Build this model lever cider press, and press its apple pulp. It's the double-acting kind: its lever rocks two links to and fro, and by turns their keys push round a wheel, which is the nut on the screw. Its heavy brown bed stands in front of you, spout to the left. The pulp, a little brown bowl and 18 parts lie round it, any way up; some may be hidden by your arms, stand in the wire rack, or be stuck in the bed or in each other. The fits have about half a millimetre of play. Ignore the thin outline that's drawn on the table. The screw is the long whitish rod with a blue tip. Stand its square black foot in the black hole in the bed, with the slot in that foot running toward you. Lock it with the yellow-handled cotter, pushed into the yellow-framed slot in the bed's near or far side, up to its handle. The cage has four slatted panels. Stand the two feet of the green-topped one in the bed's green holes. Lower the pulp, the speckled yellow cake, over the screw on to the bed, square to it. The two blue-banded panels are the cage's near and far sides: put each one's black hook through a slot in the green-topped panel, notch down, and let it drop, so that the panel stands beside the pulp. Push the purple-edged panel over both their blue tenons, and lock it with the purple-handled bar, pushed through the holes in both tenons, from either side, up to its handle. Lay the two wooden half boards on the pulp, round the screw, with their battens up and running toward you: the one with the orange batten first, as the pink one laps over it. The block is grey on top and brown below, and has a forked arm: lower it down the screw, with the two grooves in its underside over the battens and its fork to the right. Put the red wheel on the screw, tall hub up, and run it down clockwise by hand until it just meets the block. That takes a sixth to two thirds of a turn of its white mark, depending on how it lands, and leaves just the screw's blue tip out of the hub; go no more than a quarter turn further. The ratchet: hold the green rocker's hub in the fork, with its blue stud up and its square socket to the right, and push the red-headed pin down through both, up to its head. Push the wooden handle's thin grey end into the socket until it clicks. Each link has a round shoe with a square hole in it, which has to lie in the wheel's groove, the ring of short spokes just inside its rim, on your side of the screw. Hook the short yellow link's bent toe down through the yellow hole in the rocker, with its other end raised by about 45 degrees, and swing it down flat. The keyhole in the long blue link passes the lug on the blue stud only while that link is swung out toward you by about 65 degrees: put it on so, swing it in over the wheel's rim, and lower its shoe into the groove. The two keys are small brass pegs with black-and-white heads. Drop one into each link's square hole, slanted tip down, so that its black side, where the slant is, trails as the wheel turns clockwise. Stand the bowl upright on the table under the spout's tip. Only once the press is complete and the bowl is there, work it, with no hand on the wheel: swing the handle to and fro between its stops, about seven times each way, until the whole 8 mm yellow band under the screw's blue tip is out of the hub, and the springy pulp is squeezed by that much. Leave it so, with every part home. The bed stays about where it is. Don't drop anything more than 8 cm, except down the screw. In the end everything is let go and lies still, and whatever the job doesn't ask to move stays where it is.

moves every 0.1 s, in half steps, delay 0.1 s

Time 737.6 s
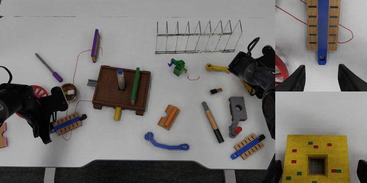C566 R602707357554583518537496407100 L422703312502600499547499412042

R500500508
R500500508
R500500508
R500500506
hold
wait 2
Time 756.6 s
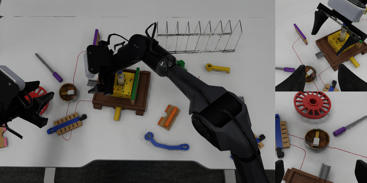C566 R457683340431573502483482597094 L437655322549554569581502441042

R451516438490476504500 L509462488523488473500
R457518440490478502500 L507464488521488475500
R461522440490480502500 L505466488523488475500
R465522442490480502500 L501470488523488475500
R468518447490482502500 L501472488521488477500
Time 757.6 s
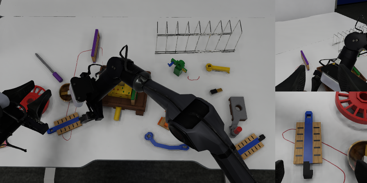C566 R448703324438576480464495593094 L440645319548526583587497451042

R483480475496492506500
R483476479496494506500
R485476481496494506500
R485476481496494506500
R485474481496494508500
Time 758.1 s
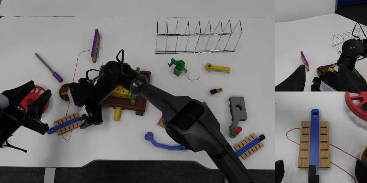C566 R447707321440576476461498592094 L440645319548525584587496451042

R485472483496494508500
R485466487498496508500
R485464489498496508500
R486462491498496508500
R488460493498498508500
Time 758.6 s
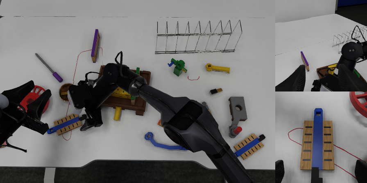C566 R447709319440576475459499591094 L440645319548525584587496451042

R488460493498498508500
R488462493498498508500
R490464494500498508500
R492470496500498506500
R494476498
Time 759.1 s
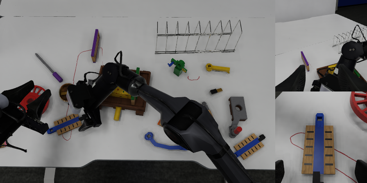C566 R446706318439575473459499591094 L440645319548525584587496451042

R498488500
hold
hold
hold
R492506494500500500475
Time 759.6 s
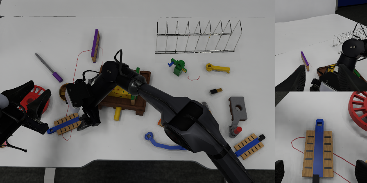C566 R445704318438574473458498591094 L440645319548525584587496451042

R483512487500500500475
R477518485500500500488
R473528485
R476534491
R480538495
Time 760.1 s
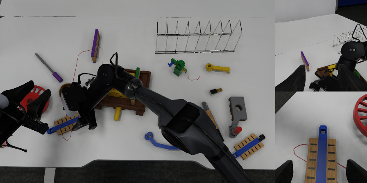C566 R441705314438573472455497589070 L440645319548525584587496451042

R484534499
R490526502
R490524502
R488526503
R486528501
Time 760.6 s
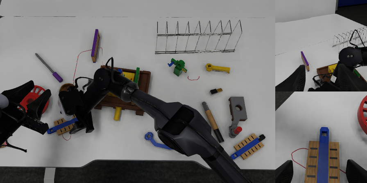C566 R439708313438573472456497590070 L440645319548525584587496451042

R486530501
R490526502
R496520504
R498518506
R500516506
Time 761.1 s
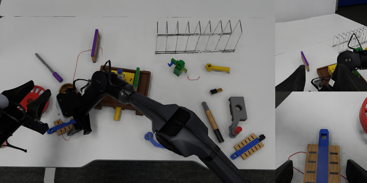C566 R438709313438573471456498590070 L440645319548525584587496451042

R500516506
R498518506
R500516504
R500512502
R500506502
hold
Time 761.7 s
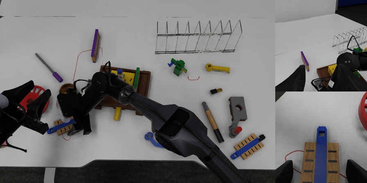C566 R437711313438574472457498590070 L440645319548525584587496451042

hold
hold
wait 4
R502500500500500500460 L500500500500500500492
R502500498500500500460 L500500500500500500492
R500500500500500500460
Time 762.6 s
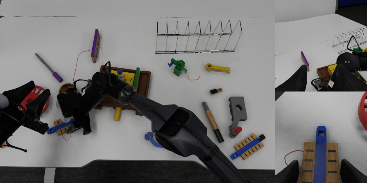C566 R437711313438574473457498590046 L440645319548525584587496451037

R502504500498500500464
R502502498498500500477
hold
hold
hold
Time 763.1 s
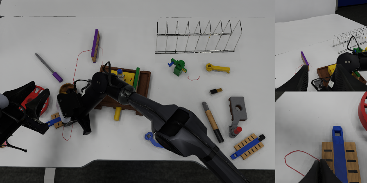C566 R437711313438574473458498591000 L440645319548525584587496451035

hold
hold
hold
R500474500
R502450502
R501428520502506504500
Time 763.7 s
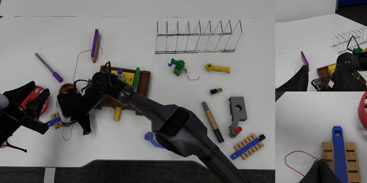C566 R437711313438573472458499591000 L440645319548525584587496451035

R500408536502510510500
R498406546505512514500
R507410556501516516500
R511412562497518518500
R511410564495522520500
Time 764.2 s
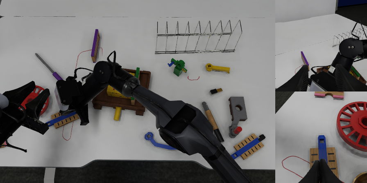C566 R437698320432570477465497594000 L440645319548525584587496451035

R508428548497516516500
R512426545495518514500
R518424547489522515500
R522420549487524517500
R532414549481528519500
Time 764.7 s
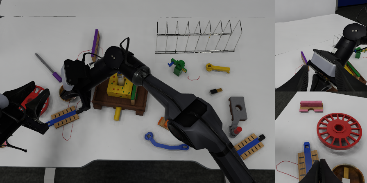C566 R440685330423562483479501598000 L440645319548525584587496451035

R540412544477530517500
R530428533483524513500
R535428516479524513500
R542426504470526511500
R551426484464526512500
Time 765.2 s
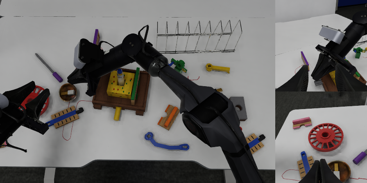C566 R447673335417554488495515599000 L440645319548525584587496451035

R555424475464526512500
R541438480476520509500
R541448470478518507500
R544454458474518505500
R546460452474516505500
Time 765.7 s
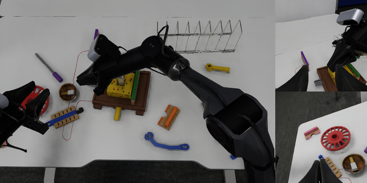C566 R456662329413548490510537592000 L440645319548525584587496451035

R548466448474514503500
R549476444476514503500
R551482440474516501500
R534484460482512501500
R532496462482510499500
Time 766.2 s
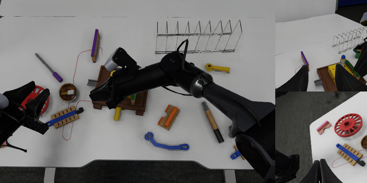C566 R467659315412547489519556581000 L440645319548525584587496451035

R536510456482510497500
R542522446478510495500
R530514463484508497500
R515500483492504500500
R504488500
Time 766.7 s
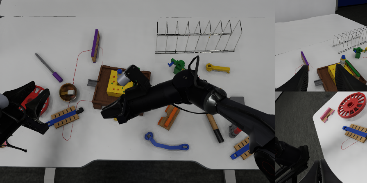C566 R473663307414549487525565572000 L440645319548525584587496451035

R500486506
R500486506
R500486504 L514490495503510512500
R500486504 L530482491503520524500
R500488504 L537474486506526534500
R500490502 L535472486506528540500
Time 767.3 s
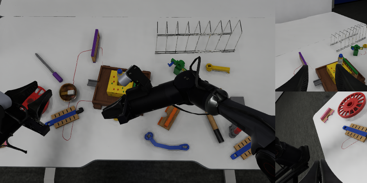C566 R474662307413548487526565572000 L442643318552527581584502446035

R498494502 L531474487508526540500
R498494500 L530476489508526540500
R498496500 L526478491508524540500
L524480493508524542500
L520484495510522542500
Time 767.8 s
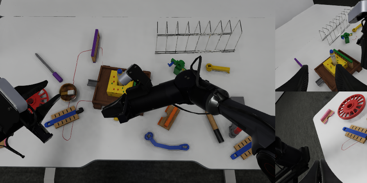C566 R474662307413548488526565572000 L449637315559539571565530430035

L518486497510522540500
L516490497512520540500
L516494497512520540500
L516500497514520539500
L516502497516520539500
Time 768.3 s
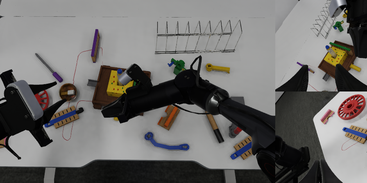C566 R474661307413548488526565572000 L453635313558550564541550424035

L516510497516522539500
L514514497516522539500
L514522495518522537500
L514526493518522537500
L514536491518524537500
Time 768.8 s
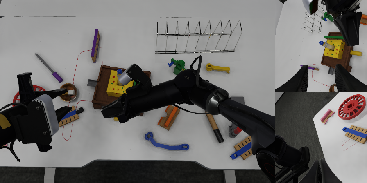C566 R474661307413548488525565572000 L456638311555558560514564425035

L512546489516524537500
L512548489516524535500
L512544491513522529500
L510536494513518523500
L508530496511514520500
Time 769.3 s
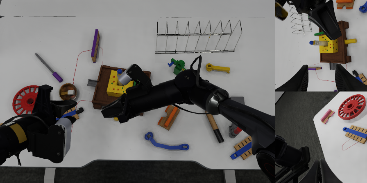C566 R474661307413548488525565572000 L459646308550565557485571432035

L506524498509512516500
L506518500507510512500
L506516500506508510500
L508516498509510512500
L506516500509510512500
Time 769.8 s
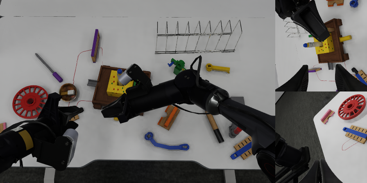C566 R474661307413548488525565572000 L460651306549568555472572436035

L506514500506508510500
L506508502504504506500
L506502504
L504500506
L504500504
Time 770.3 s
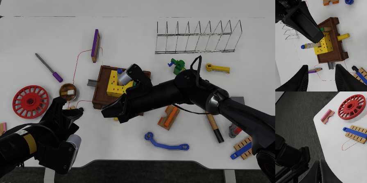C566 R474661307413548488525565572000 L460652306548568555468572439035

L504500504
L504500504
L502500504
hold
hold
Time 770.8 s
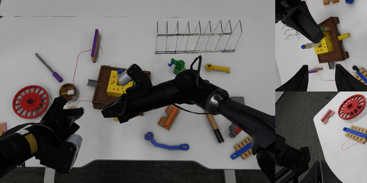C566 R474661307413548488525565572000 L461652306547568556468572439035

hold
hold
L491480524500488494493
L480458549500474490493
L469468565494462490500
L465490566486458493500
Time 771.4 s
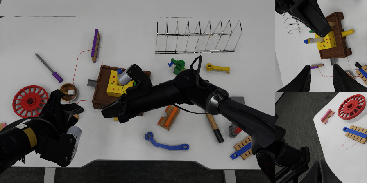C566 R474661307413548488525565572000 L458648313543567561476573436029

L457522558476458497500
L452540552472458499500
L450550542470460499500
L448556534468462499500
L463540520478474499500
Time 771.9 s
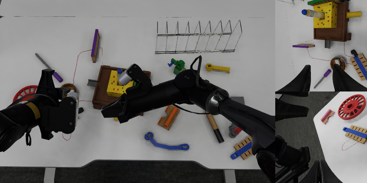C566 R474661307413548488525565572000 L448657322526577558493562422029

L465540514478476499500
L459550514474472499500
L464542510478476499500
L464548506476474499500
L458556504472472501500
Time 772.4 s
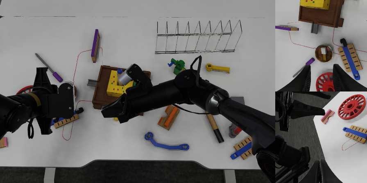C566 R474661307413548488525565572000 L440668325516586549507549413029

L464548500476476501500
L462554494474476499500
L460560492470474499500
L465552490474478499500
L463558484472476499500
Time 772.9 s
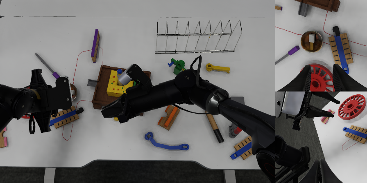C566 R474661307413548488525565572000 L431680325506593535522533408029

L459564482468474499500
L467554481472478499500
L469554479472478499500
L471552477474478497500
L471550477474478497500
